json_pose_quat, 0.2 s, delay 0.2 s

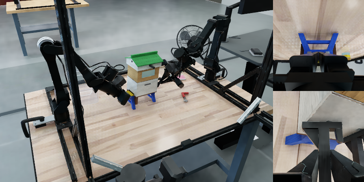R -3 -98 110, 26 71 -65, 90 6 42, 11. L 12 116 64, 8 -77 -64, 99 10 0, 0. Camera -937 524 731, 76 -38 -52, -44 -90 0
{"right": {"position": [-0.003, -0.098, 0.110], "rotation": [0.128, -0.560, -0.716, -0.396], "gripper": 0.011}, "left": {"position": [0.012, 0.116, 0.064], "rotation": [0.317, 0.606, 0.672, -0.284], "gripper": 0.000}}

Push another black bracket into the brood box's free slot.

{"right": {"position": [-0.003, -0.098, 0.105], "rotation": [0.019, -0.500, -0.716, -0.487], "gripper": 0.000}}
